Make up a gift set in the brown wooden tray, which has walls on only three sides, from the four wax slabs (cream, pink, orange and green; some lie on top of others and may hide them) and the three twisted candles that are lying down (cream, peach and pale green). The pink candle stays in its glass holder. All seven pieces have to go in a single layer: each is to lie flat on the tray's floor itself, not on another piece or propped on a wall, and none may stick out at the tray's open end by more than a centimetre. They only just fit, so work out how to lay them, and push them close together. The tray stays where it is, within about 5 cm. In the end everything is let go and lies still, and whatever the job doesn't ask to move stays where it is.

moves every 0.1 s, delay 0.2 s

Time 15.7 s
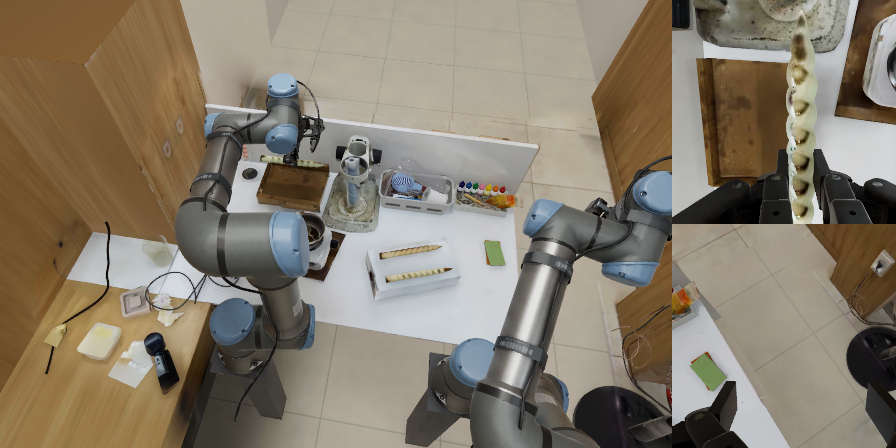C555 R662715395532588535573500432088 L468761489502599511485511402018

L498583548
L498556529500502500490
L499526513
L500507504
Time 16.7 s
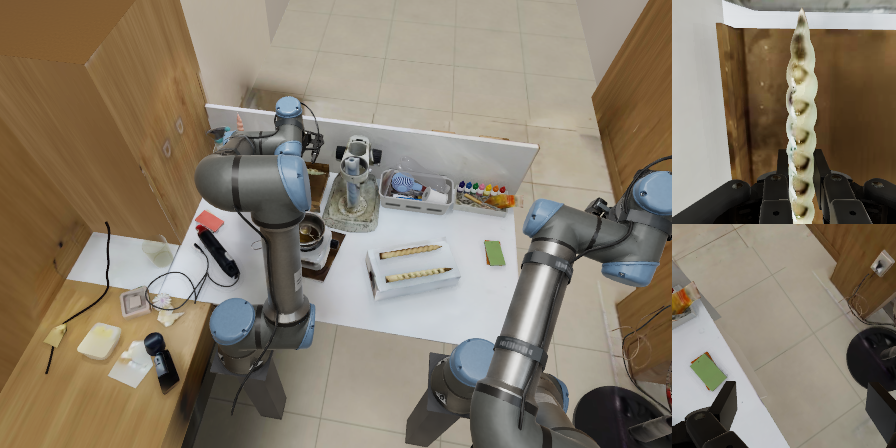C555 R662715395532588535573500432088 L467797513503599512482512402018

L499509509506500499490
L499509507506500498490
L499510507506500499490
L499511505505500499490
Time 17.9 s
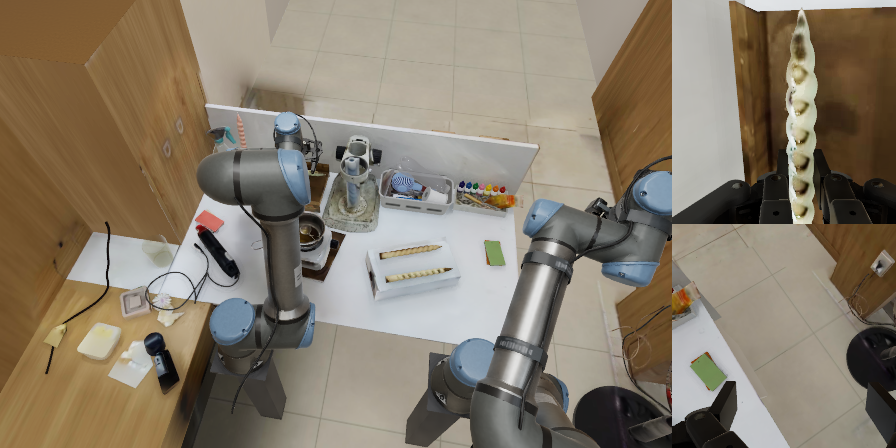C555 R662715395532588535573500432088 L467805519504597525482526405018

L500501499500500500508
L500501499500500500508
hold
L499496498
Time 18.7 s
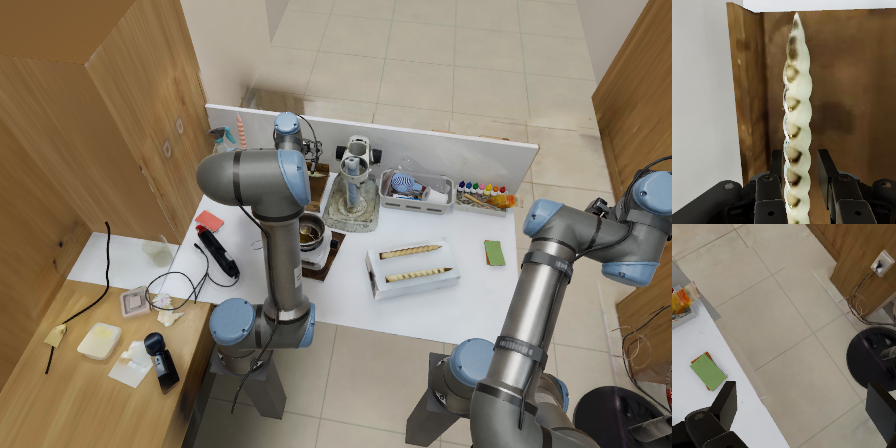C555 R662715395532588535573500432088 L467805518504597525482526405026

L498490494
L498490494
L499490494
L499490494
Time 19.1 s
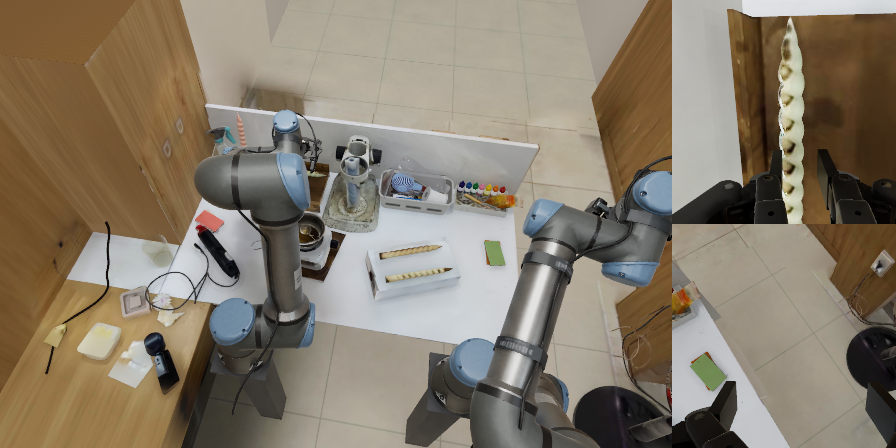C555 R662715395532588535573500432088 L466801516504597525482526405026

L499490494
L499493497
L499496498
hold
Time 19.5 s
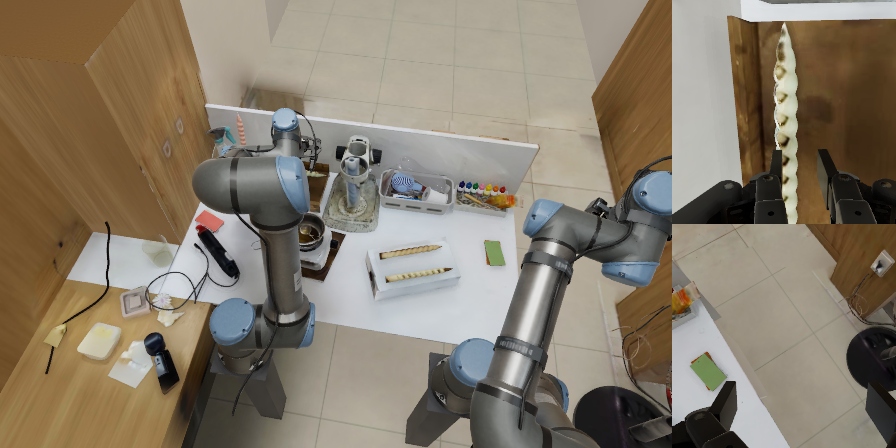C555 R662715395532588535573500432088 L466798514504597525482526405026

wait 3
L508492492499499499500
L528474468498497498500
L552453436496495497500
L565439407495495496500
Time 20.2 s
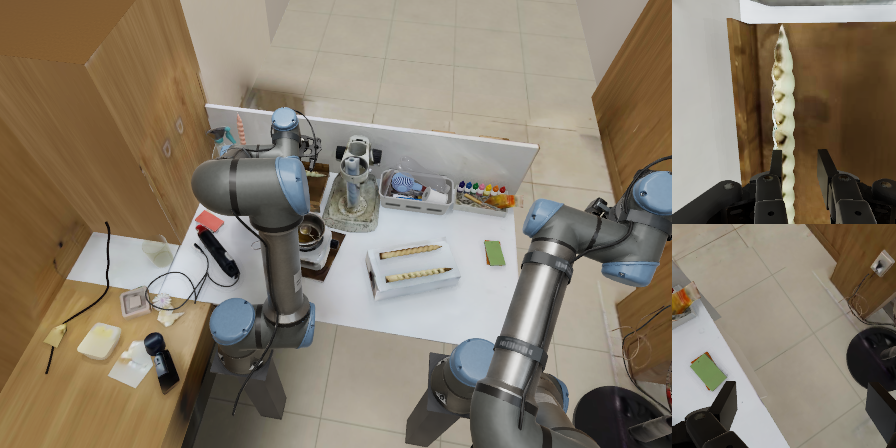C555 R662715395532588535573500432088 L466797514505597525483525405026

L562440395494494496500
L548452401495495497500
L530470429496496498500
L513487466
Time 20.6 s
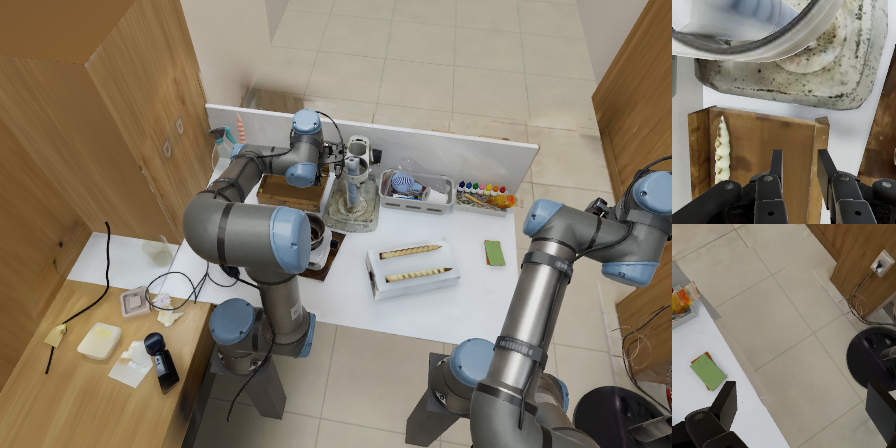C555 R662715395532588535573500432088 L489776481508598519491519402026

L504497491
hold
hold
hold
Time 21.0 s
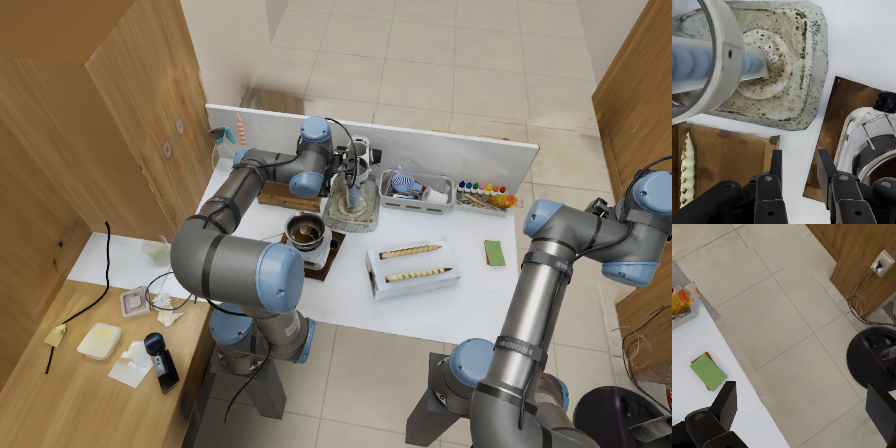C555 R662715395532588535573500432088 L494770467509598516494517402026

hold
L503501499
L514503496499499500500
L529506490497497500500
L545508484496496499500
L557511476495495499500
L567514468495494500500
L573516459494493501500
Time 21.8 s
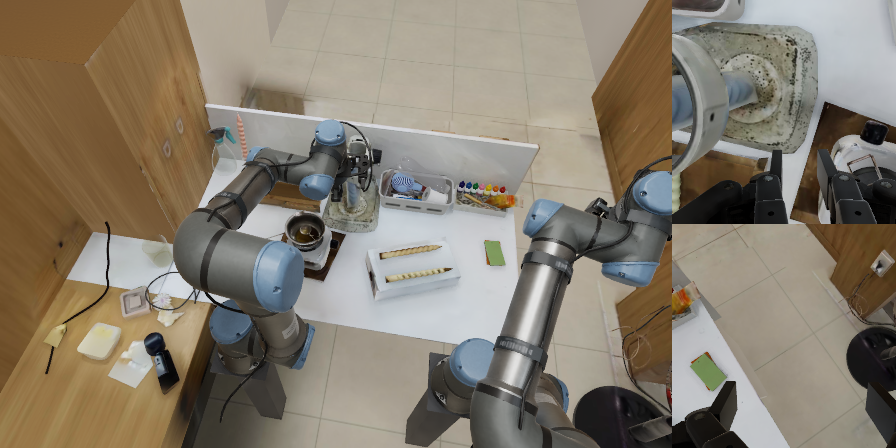C555 R662715395532588535573500432088 L505773463509599513497513401026

L575518451494493501500
L574519444494493502500
L571521439495493503500
L567520435495493503500
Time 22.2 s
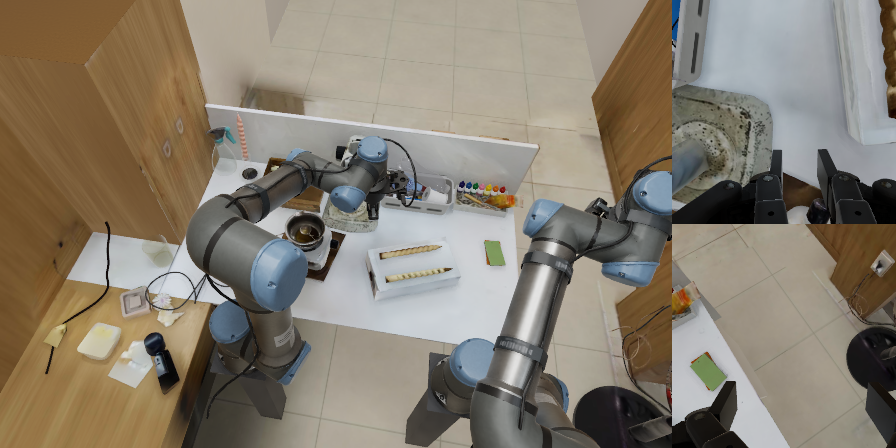C555 R662715395532588535573500432088 L531779448507600506506506400026

L559520435496493503500
L549518439497494503500
L538516446498495503500
L528512458499497503500
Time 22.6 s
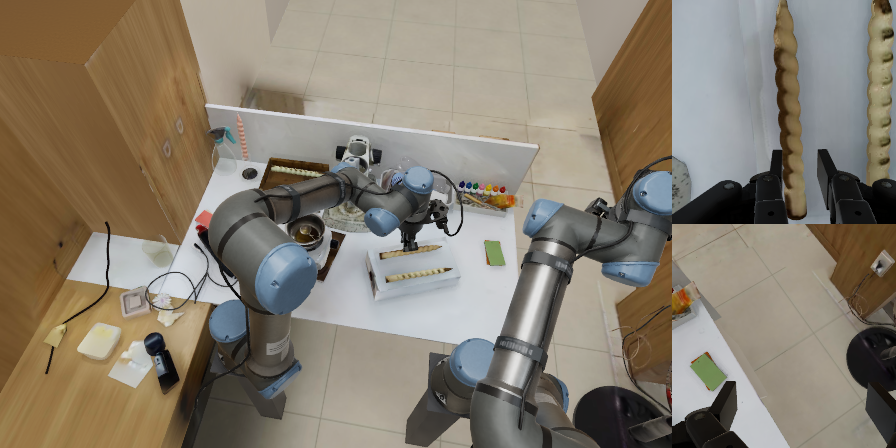C555 R662715395532588535573500432088 L555786425503600501514501401026

L517507474
L508503489
L501500498
hold
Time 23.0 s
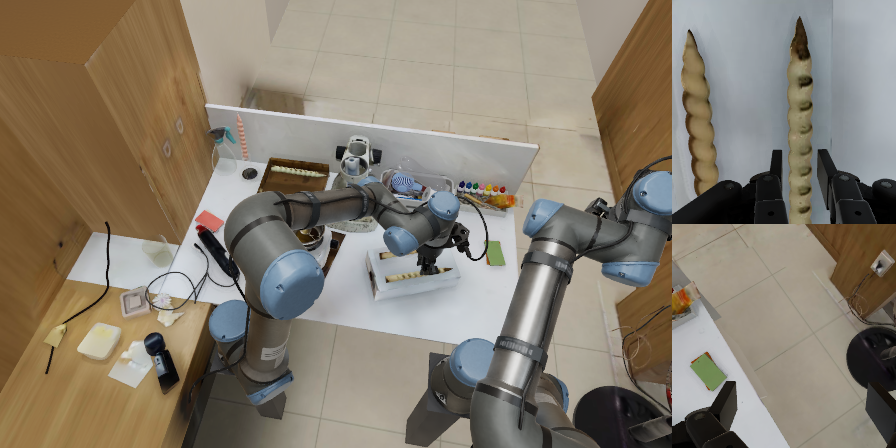C555 R662715395532588535573500432088 L564790411500600500518500402026

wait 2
L500503500500499500507
L500507500500499500507
L500511500500499500509
L499512500
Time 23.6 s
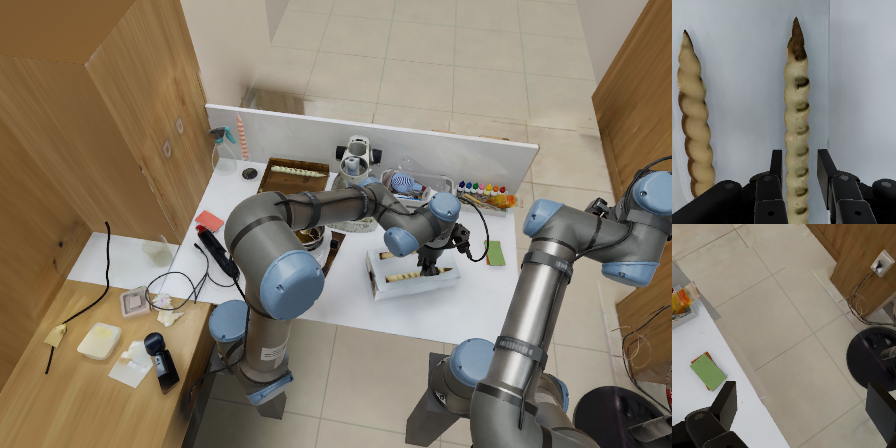C555 R662715395532588535573500432088 L564791411500600500518500402029

L499512500
L500512500
L500509501
L500507500
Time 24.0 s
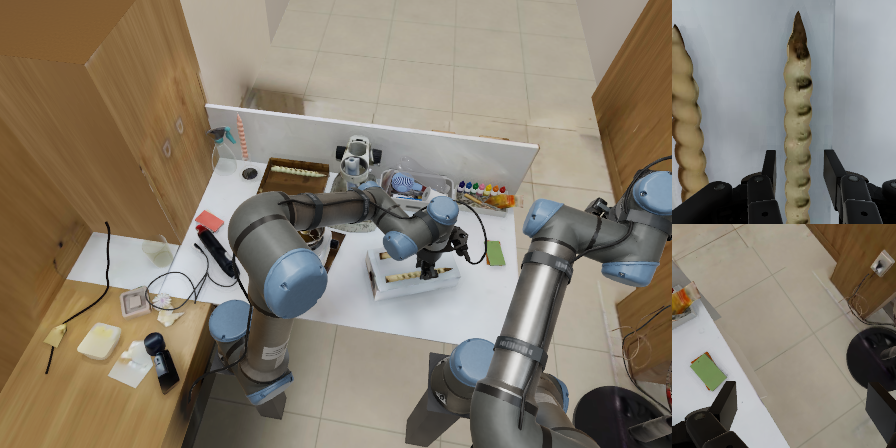C555 R662715395532588535573500432088 L564795411500600500519500402035

L500506500
L500506500
L500504500
hold
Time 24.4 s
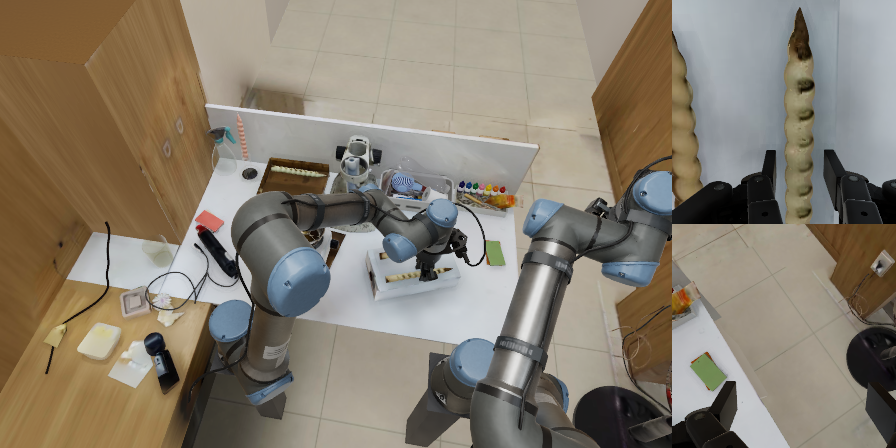C555 R662715395532588535573500432088 L564797411500600500519500402035

hold
L500501500500500500465
L500500500500500500465
L500500500500500500465
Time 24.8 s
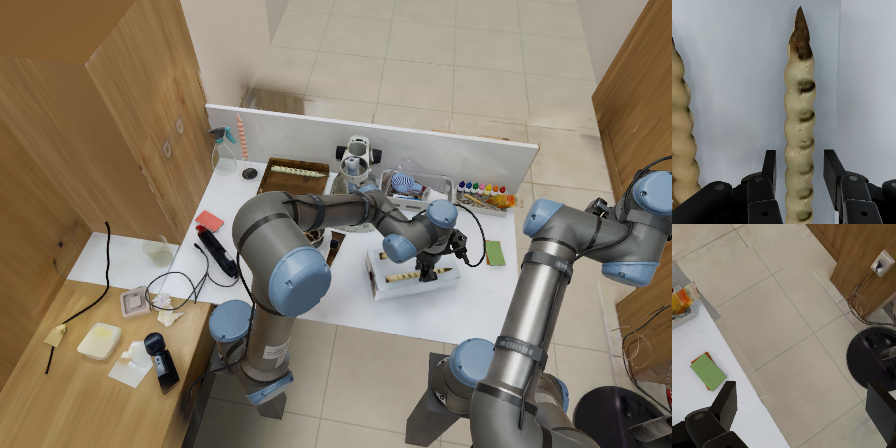C555 R662715395532588535573500432088 L564798411500600500519500402035

L500500500500500500481
L500500500500500500481
L500500500500500500481
L500496500
L500492500
L500488500
L500486501
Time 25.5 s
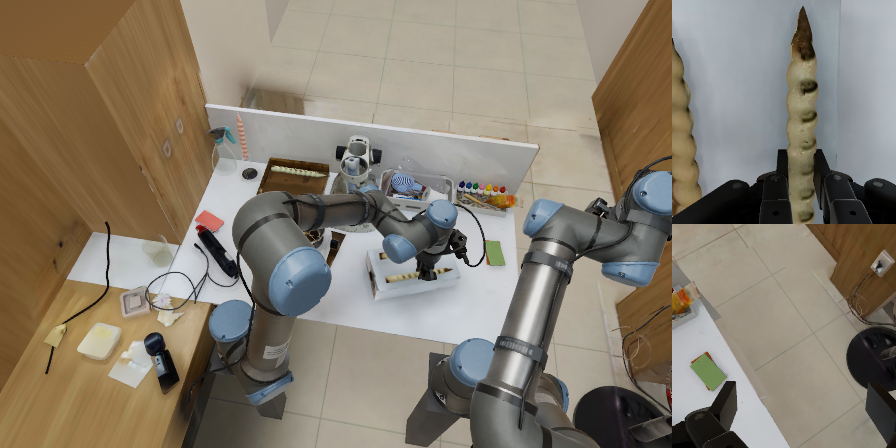C555 R662715395532588535573500432088 L564798411500600500519500402018

L500486501
L500486501
L501490501
L501494501
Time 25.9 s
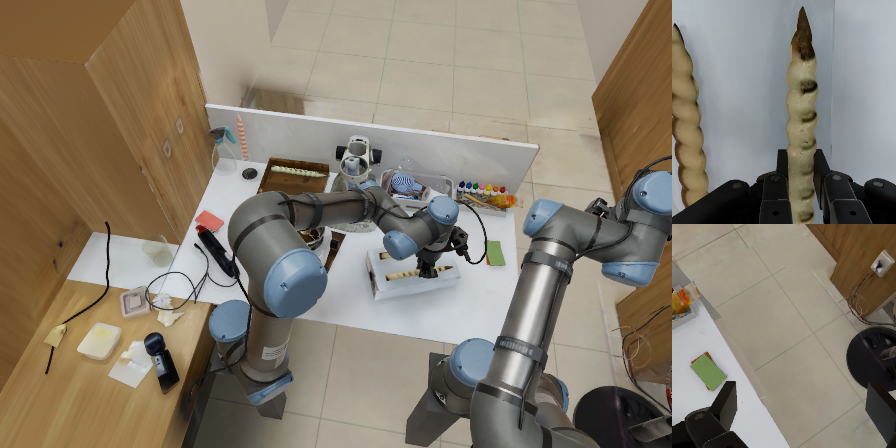C555 R662715395532588535573500432088 L564794410499600500519500402018

L500498501
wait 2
L498497504
L490491513500501499490
L479484527500503499490
L466476540500504499490
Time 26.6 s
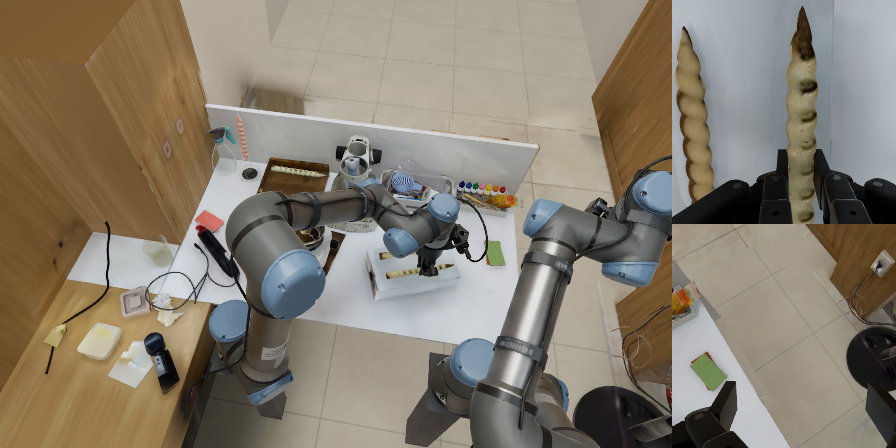C555 R662715395532588535573500432088 L563792411500600500518500402018

L454470550501505499490
L442465555501505499490
L432462556502507499490
L424460553502507499490
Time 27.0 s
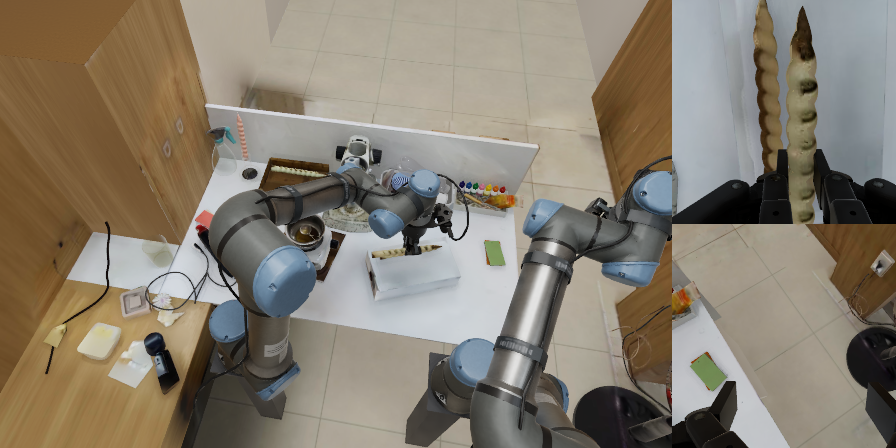C555 R662715395532588535573500432088 L551783426501600500513500401018

L417460548502508499490
L414461541502507499490
L413464532502507499490
L416467522503507499490
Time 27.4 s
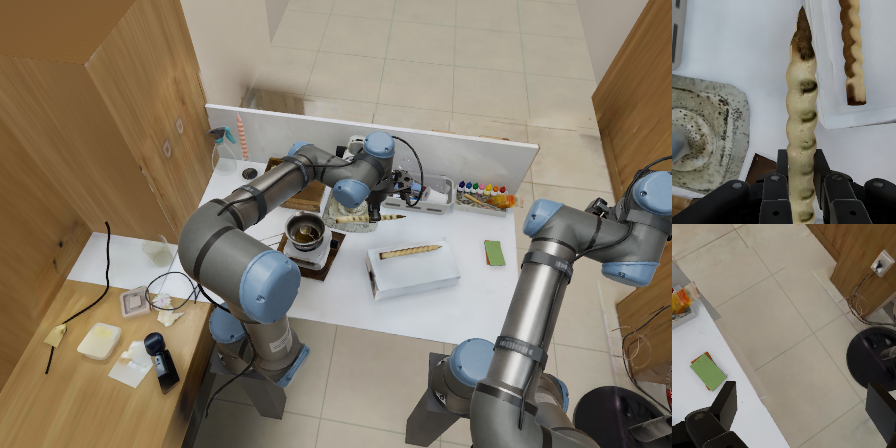C555 R662715395532588535573500432088 L523769445502600503504502400018

L421471514503507500490
L429474508503506500490
L439479503502505501490
L450483499501504501490
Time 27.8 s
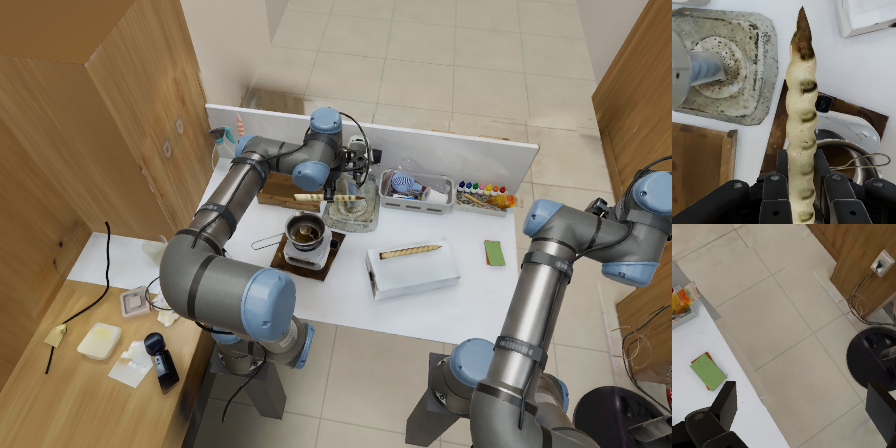C555 R662715395532588535573500432088 L493757453503600506496506400018

L464488497501504501490
L478493497
L491497498
L497499499
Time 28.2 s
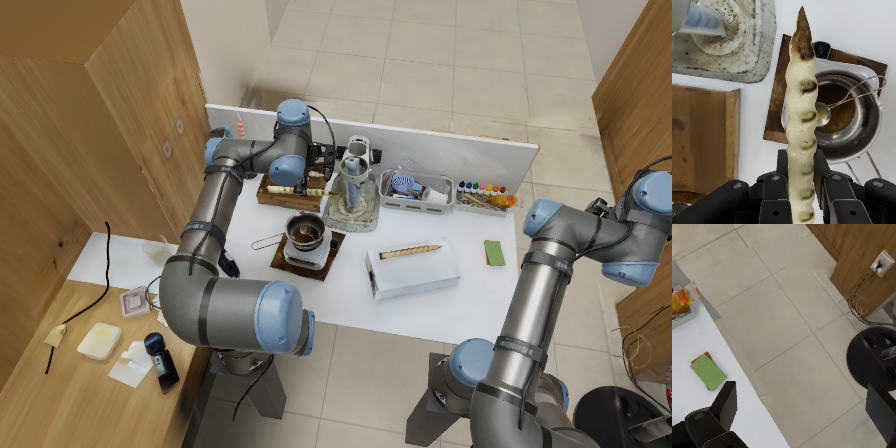C555 R662715395532588535573500432088 L476752453503600507490508401018

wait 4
L500503507
L499511528500501500490
L497525556501502500490
L494542581501503501490
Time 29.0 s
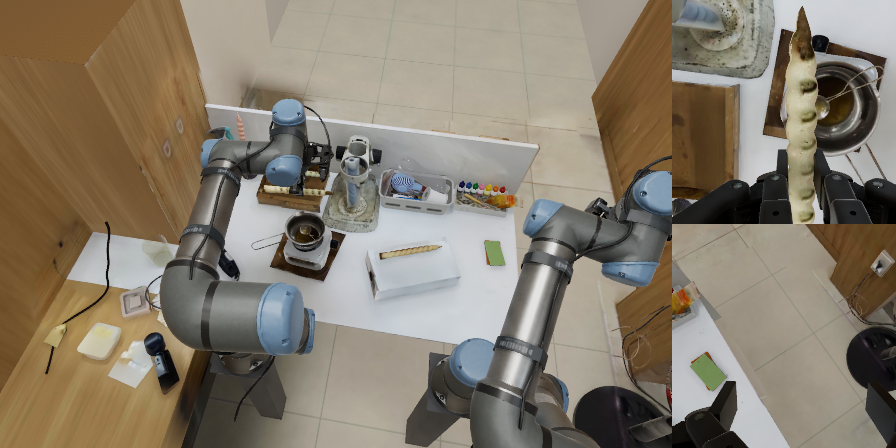C555 R662715395532588535573500432088 L475752454503600507490508401018

L490558593501503501490
L488572596501503501490
L486579590501503501490
L486579577501503501490
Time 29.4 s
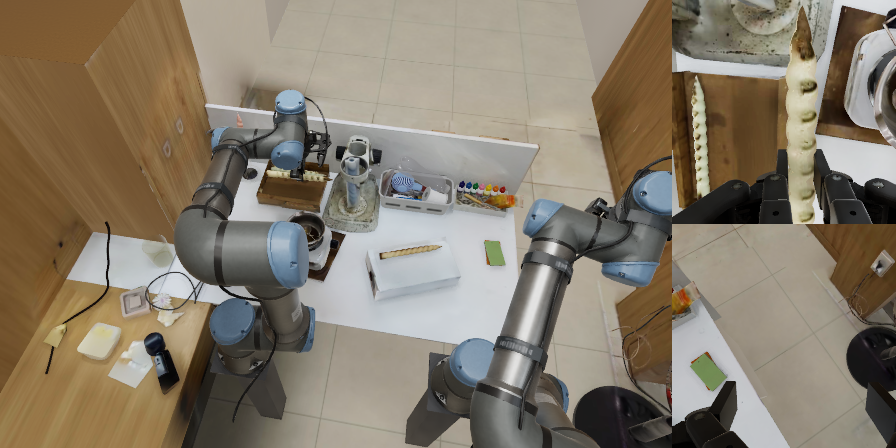C555 R662715395532588535573500432088 L472768482502600509486509401018

L487568558
L491547535501502500490
L496522516
L499505505
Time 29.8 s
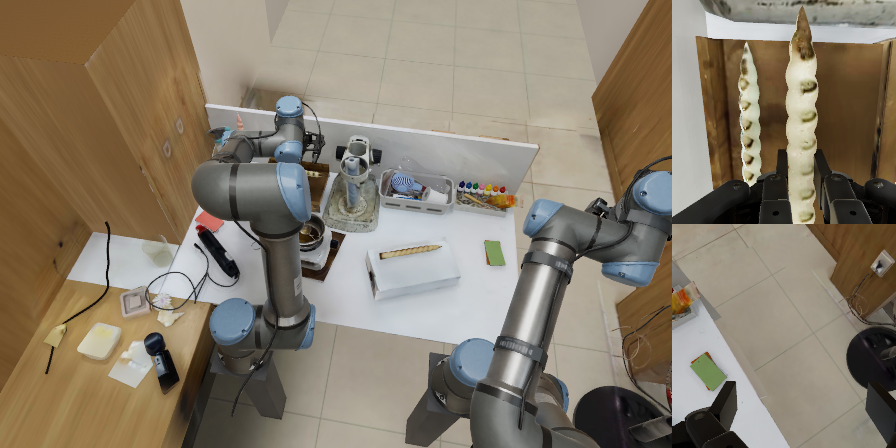C555 R662715395532588535573500432088 L467794507502600509483510402018

hold
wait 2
L499505501502499500490
L498509502504499499490
L498512502505500499490
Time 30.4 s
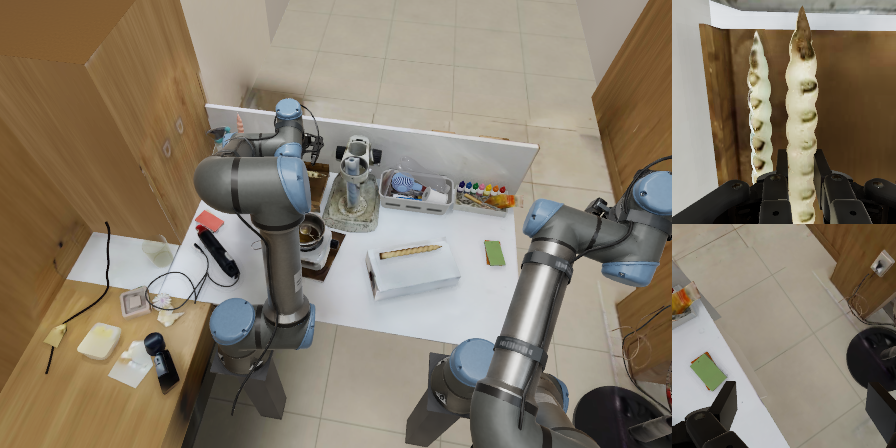C555 R662715395532588535573500432088 L467797510502599510482511402018

L498512502505500499490
L499513501503500500490
L499513500
L500513501
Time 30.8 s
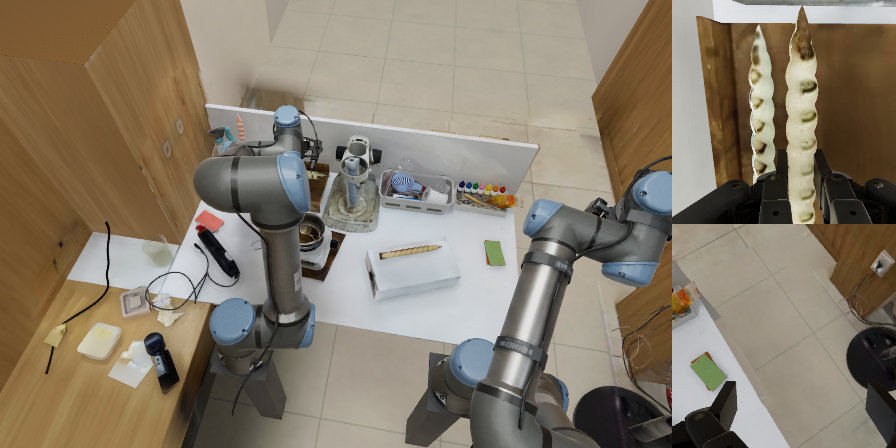C555 R662715395532588535573500432088 L466801511503599516483516403018

L500513502
L501511506
L502507508
L502503511
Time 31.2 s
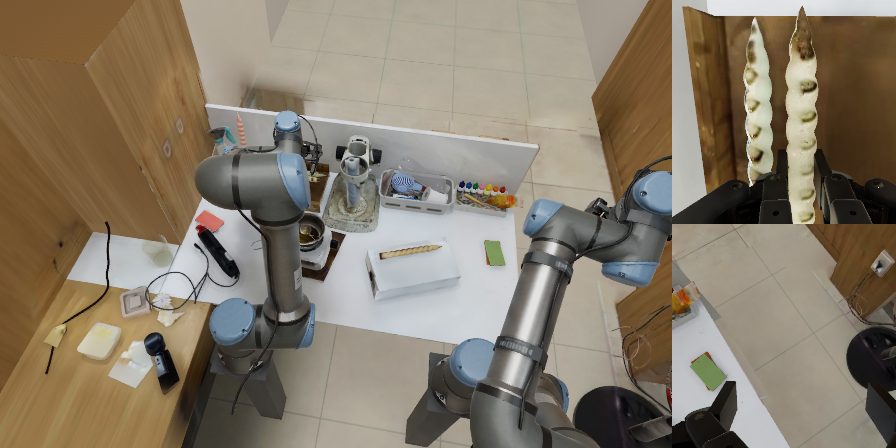C555 R662715395532588535573500432088 L466805511503599517483517403018

L503501511
L502500507
L502500503
L500500500500500500514
